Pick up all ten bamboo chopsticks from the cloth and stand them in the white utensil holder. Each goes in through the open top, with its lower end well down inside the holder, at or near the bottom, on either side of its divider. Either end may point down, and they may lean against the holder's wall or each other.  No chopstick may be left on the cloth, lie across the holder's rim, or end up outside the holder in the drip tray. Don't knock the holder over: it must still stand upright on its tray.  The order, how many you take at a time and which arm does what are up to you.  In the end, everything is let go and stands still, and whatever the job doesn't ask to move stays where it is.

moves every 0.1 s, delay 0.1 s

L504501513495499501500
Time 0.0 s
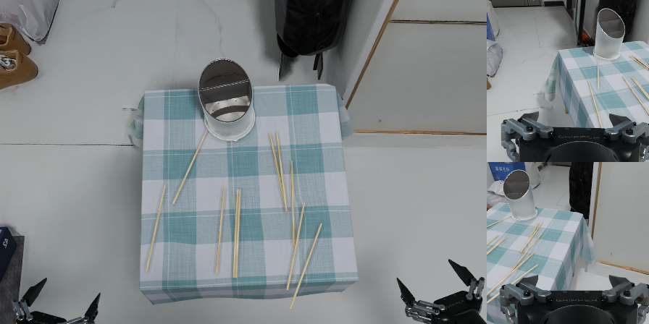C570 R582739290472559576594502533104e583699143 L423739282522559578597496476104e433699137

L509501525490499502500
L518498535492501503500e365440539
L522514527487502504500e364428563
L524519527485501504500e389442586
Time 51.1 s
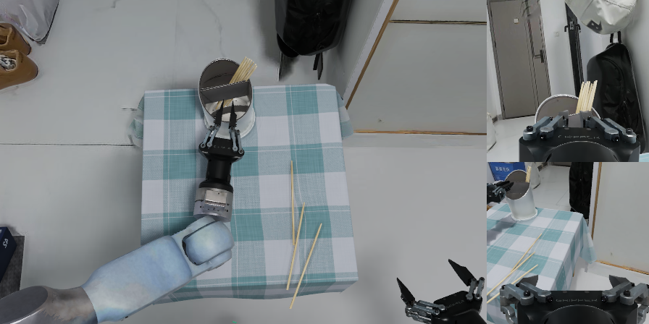C570 R582739290472559576594502533104e583699143 L493738374513497599599511487019e413709254

L508504477493501500500
L509504478493501501500
L512509473490501502500
L517509466489501501500
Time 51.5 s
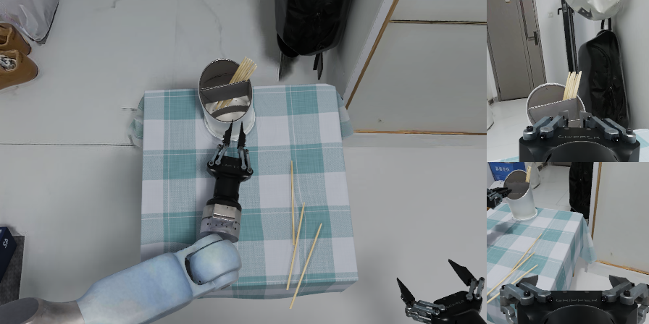C570 R582739290472559576594502533104e583699143 L498740364514510599598511485019e410710250

L513506476492501501500e500508490
L514507477492502501500e502509489
L513510474490501501500
L518510468489501501500
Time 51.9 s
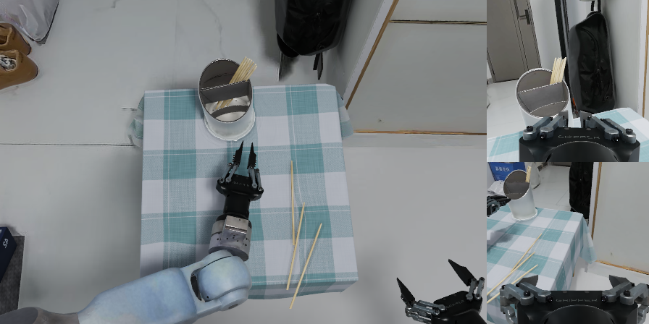C570 R582739290472559576594502533104e583699143 L503744353515524596598511482019e410712247

L513505478493501501500
L514505479493501501500
L515511475489501502500
L521511469488502501500e514515490
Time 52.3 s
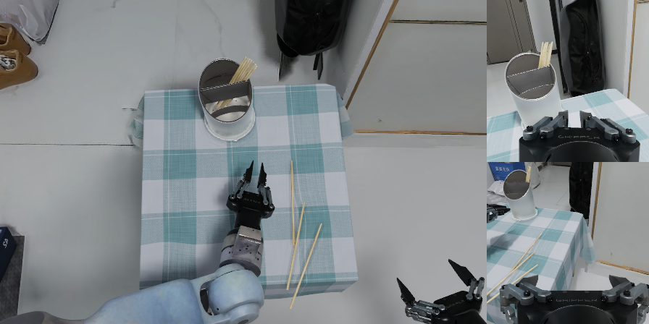C570 R582739290472559576594502533104e583699143 L509749344516537592597511479019e412714246

L512505482493500501500e510512490
L512508481492500501500
L515511476489501502500
L518510474489501501500
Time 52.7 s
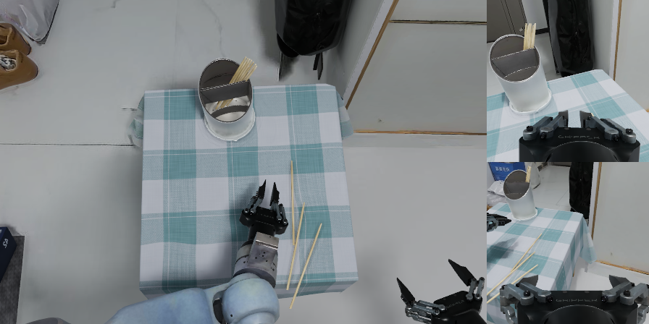C570 R582739290472559576594502533104e583699143 L515753334516550585597510476019e417718244

L517510475489501501500
L518513473487501502500
L513508482491501501500
L513507483491501501495
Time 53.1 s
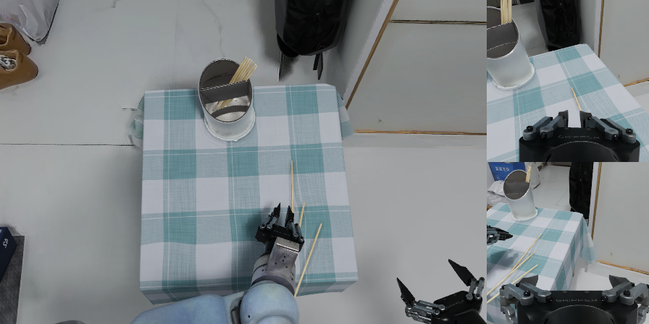C570 R582739290472559576594502533104e583699143 L523758324516564576596508473019e424722244

L514513478488501503495
L518512477487501502500e521500513
L514513480487501502500e517495518
L512509486489501503500
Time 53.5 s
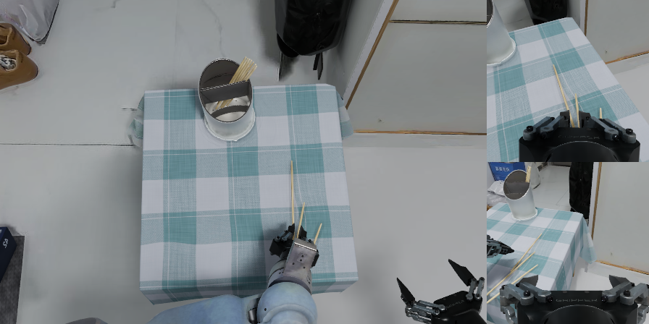C570 R582739290472559576594502533104e583699143 L529764314516577562595505470015e432723245

L512510486488501503500
L510510489488501503500e513491520
L507509492489501502500e504474539
L503503499495501502500
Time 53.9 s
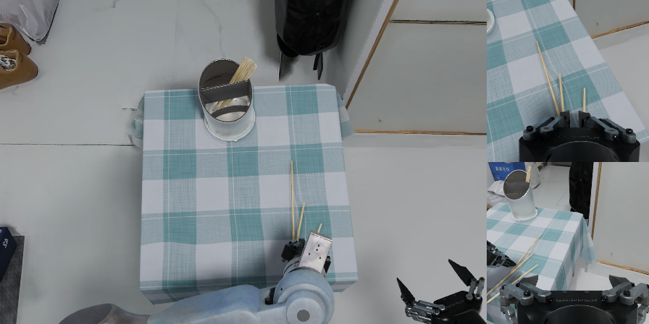C570 R582739290472559576594502533104e583699143 L535769307515588546594501467015e438721252

L501503501496501503500
L502507495492501503500e504481523
L503504499494500502500e504480524
L501502503497500502500
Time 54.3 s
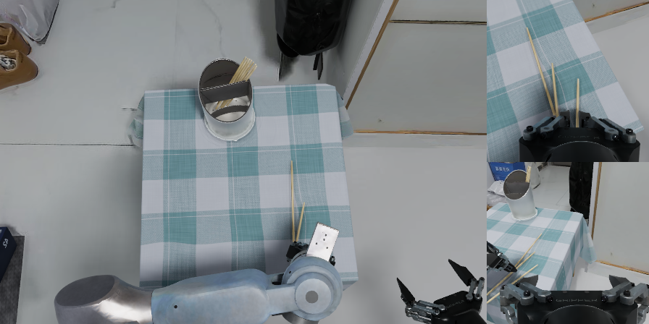C570 R582739290472559576594502533104e583699143 L536771305513592537594501466015e438713262

L501504499495501502500
L501505498493501502500e502482518
L501505500492500502500e502476523
L499503504494501502500
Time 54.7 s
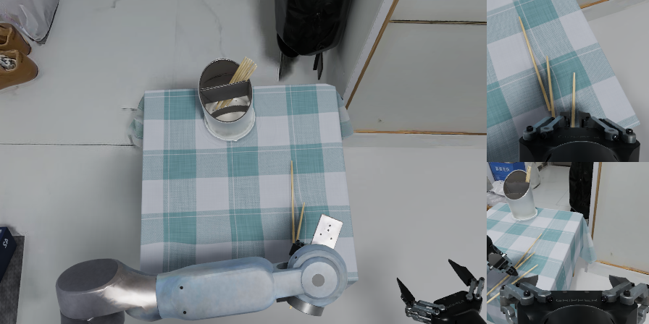C570 R582739290472559576594502533104e583699143 L537773303511596527594499465015e440708268

L499502503497500501500
L499501502e500494505
Le500495504
L499500502
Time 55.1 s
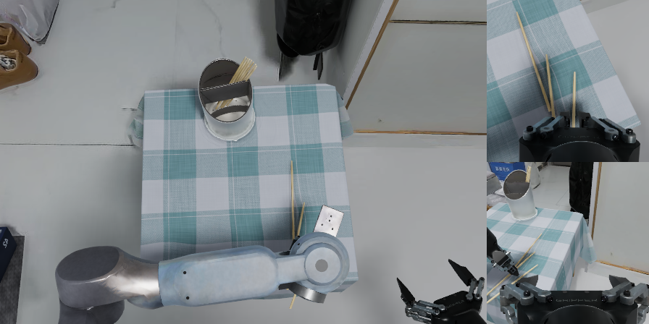C570 R582739290472559576594502533104e583699143 L537774304511597523594498465015e440704272

hold
hold
L499506497
L499512494
L499516494e498490508
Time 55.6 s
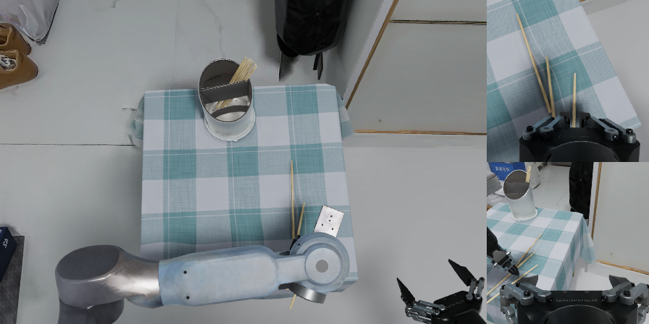C570 R582739290472559576594502533104e583699143 L537774304511597524594498465015e440703273

L498517497e499484512
L496510504
L497506502
L498503501500500500485e501483512
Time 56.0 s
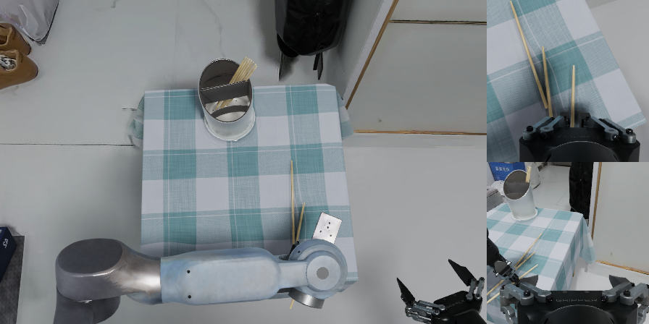C570 R582739290472559576594502533104e583699143 L537780302511597523594498465014e440700275

L498502501500500500486e501478515
L496501502500501502493
L498501501
L498487504504499500500
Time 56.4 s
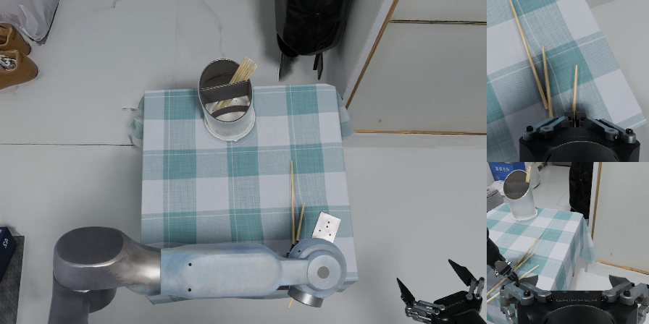C570 R582739290472559576594502533104e583699143 L537780302510597523593498464004e440694279

L497472507508498498500e494479511
L494459518513499497497e487472514
L489454531518500497497
L485457537519499497497
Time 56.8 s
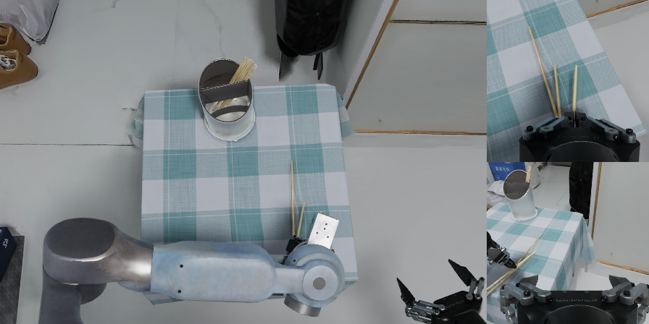C570 R582739290472559576594502533104e583699143 L535768309512592537594501467004e437689281

L483460538519499496497
L481463542519498496497
L481466542518498497497e480480502
L482467543518498497497e481482501
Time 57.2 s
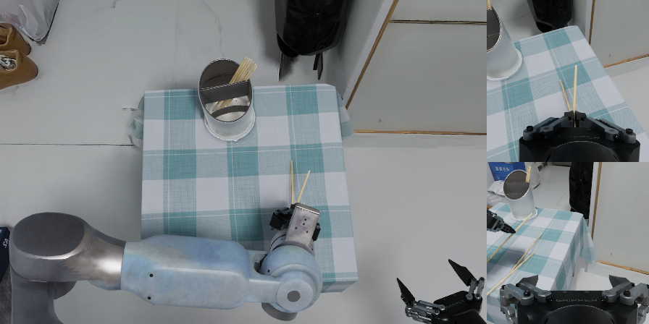C570 R582739290472559576594502533104e583699143 L527752326514577562596505471004e428683281

L480468544519498497497
L479470544519498497497
L479471544518499497497
L479471545518498497497
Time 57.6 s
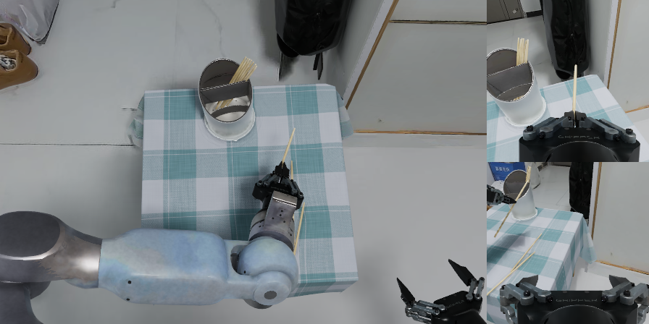C570 R582739290472559576594502533104e583699143 L519738344516556581597508476004e420678280

L477471547518497497497e485503492
L478471546518498497497e486507490
L476472546518497497497
L477471546518497497497
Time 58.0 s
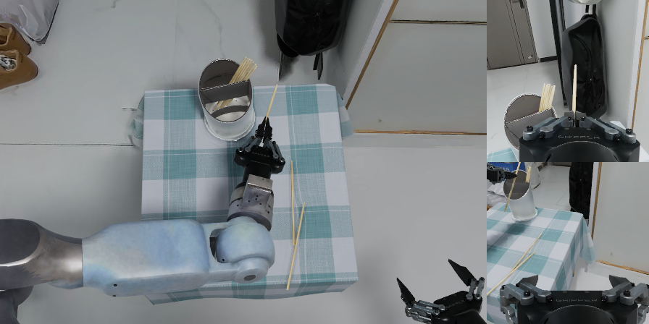C570 R582739290472559576594502533104e583699143 L510724363515530594598510481004e414679277

L477471546518497497497
L475470546519497497497e497509495
L475469546519497497497e500513495
L473470544517496496497
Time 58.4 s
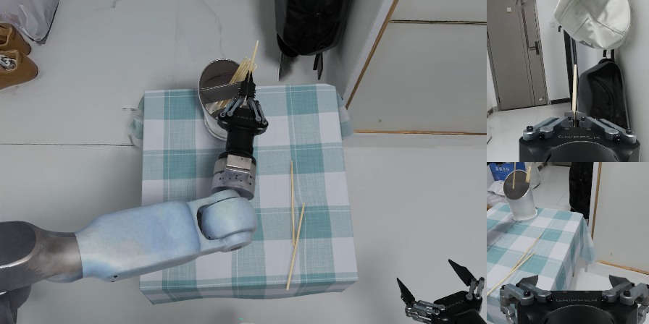C570 R582739290472559576594502533104e583699143 L502710381513502599599510487004e413680276

L475466544518497497497
L487479526511499498497
L494494510e502503500
L503497502
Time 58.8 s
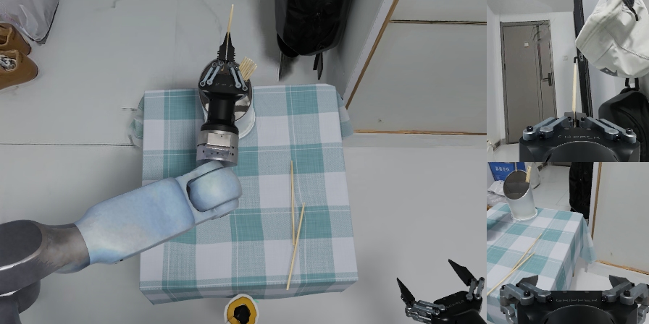C570 R582739290472559576594502533104e583699143 L493701393509483598599508493004e415683276

L502498501
L502498501
L502498501
L502499500
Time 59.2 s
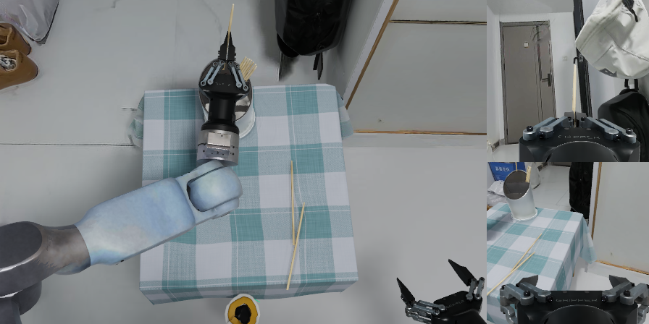C570 R582739290472559576594502533104e583699143 L493701393509483598599508492004e415684276

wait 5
L498515501
L496530502
L495531501
L495532499
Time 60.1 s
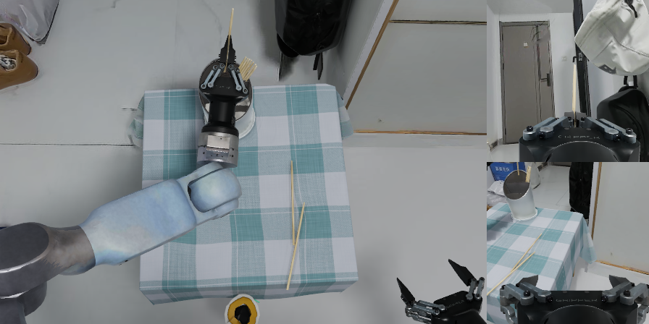C570 R582739290472559576594502533104e583699143 L493706394509482598599507492004e417686275

L496533498e507525489
L495537497e507528487
L492540497
L493538498
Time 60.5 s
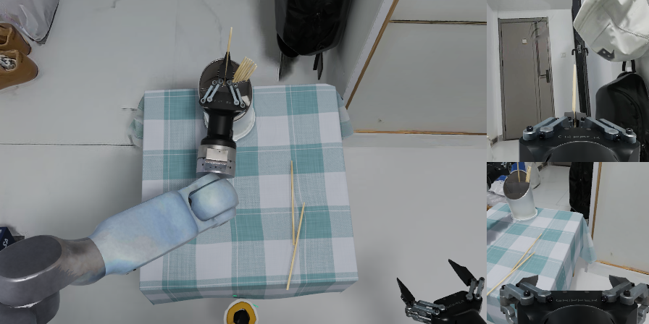C570 R582739290472559576594502533104e583699143 L492719393510482598599508491004e419694272

L494536498
L494532497e509524486
L495528497e509524484
L493521499499498500517
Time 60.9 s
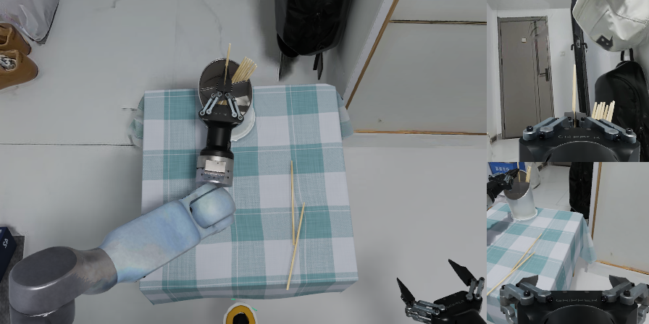C570 R582739290472559576594502533104e583699143 L491731392510482598599508491004e423701269

L496510500500498500517
L498501491497499500514
L498500482493499500500
L502501472490499499500e476504483
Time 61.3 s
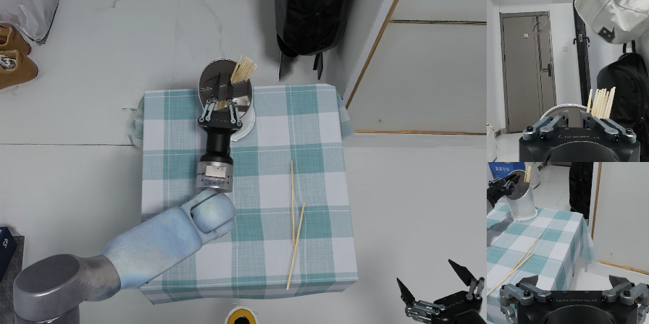C570 R582739290472559576594502533104e583699143 L489735390508486599599508493019e423704266

L510502466489500499500e479507481
L511503466490500498500
L513505469489500499500
L517508470488499499500
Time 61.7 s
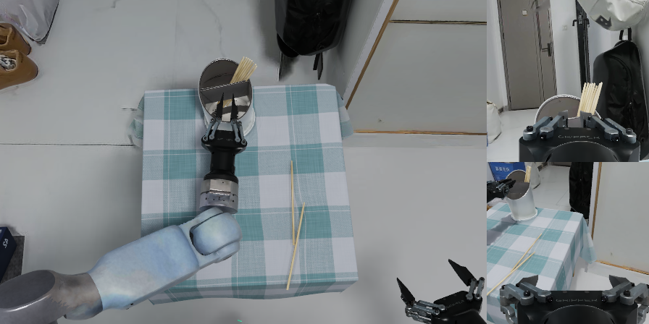C570 R582739290472559576594502533104e583699143 L492737378507501600599507493019e416705260

L520508468488499499500
L522512470488500499500e505512490
L523513472488500499500e509514490
L521514473488499499500
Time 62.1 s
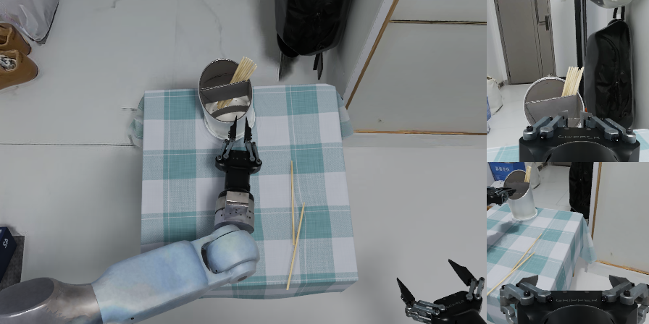C570 R582739290472559576594502533104e583699143 L500742367506518598600506493019e416707258

L523513475487499499500
L524515476486499499500
L519511482490499499500
L518513483488499499500e518514493
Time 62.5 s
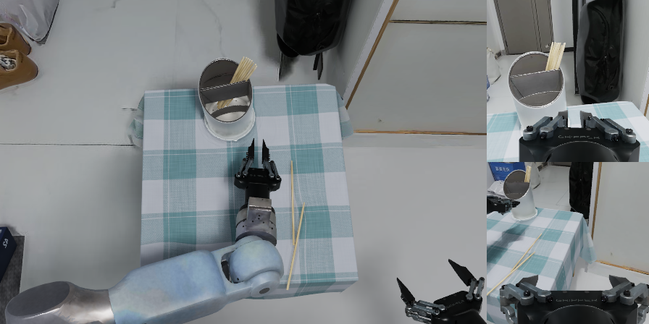C570 R582739290472559576594502533104e583699143 L509748357505536593600503494019e422711258

L520518480484498500500e523516492
L514510487490499499500
L513510489490499499495
L512518486485498500495
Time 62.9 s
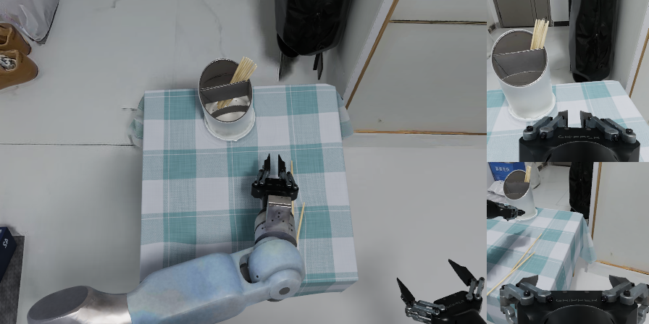C570 R582739290472559576594502533104e583699143 L516754351504552585600502495019e429715257

L518516486484498499500
L515515489484498500500
L511515491484498500500e523503503
L510514492484498500500e521499507
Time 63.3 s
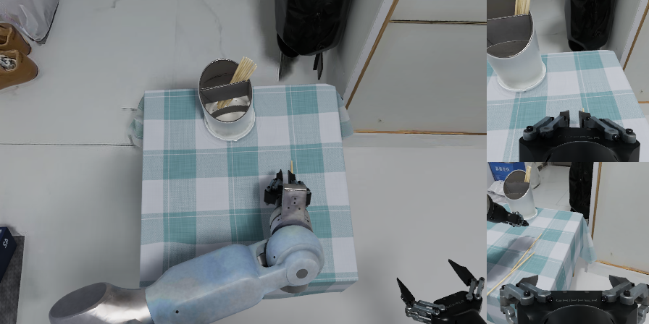C570 R582739290472559576594502533104e583699143 L523762344503571570600500496015e438717258

L507514494483497500500
L505511497485498500500
L502506501491498500500e506486517
L500507500491498501500e503482521
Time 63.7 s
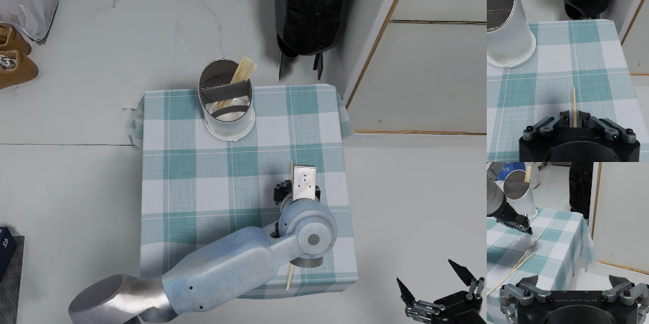C570 R582739290472559576594502533104e583699143 L527768341503585553600498498015e446715261

L500506501490499502500
L500506501491499501500
L500504501494499500500e500485515
L498504501493499500500e498481518
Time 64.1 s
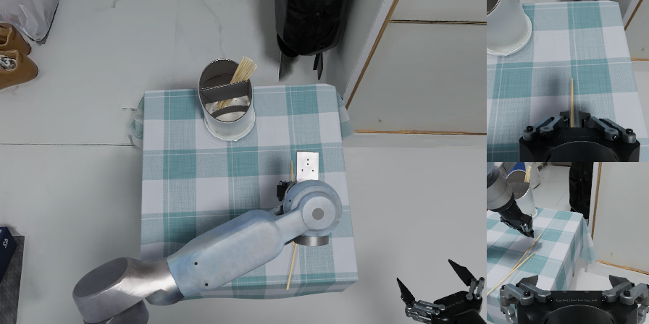C570 R582739290472559576594502533104e583699143 L529771339502591540600498500015e448710267

L496503503493499501500
L497505502492499501500
L500506500491499501500e505482515
L499503503495499500500e501484513
